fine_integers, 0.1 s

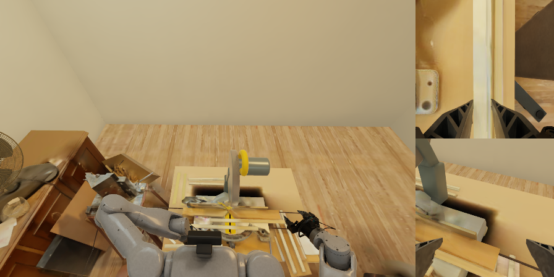R 249 -419 299, 76 25 -60, 33 -94 2, 78. L 142 84 64, -11 -24 -96, -99 -2 12, 16. Camera -80 -26 1239, 66 4 -75, 3 -100 -2
24877,-41908,29869,-26532,-4625,-13384,7840,14239,8405,6443,20753,-20017,1327,1640

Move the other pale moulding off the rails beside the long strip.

24877,-41908,29869,-26532,-4625,-13384,7840,14314,8419,6127,20895,-20058,1410,0
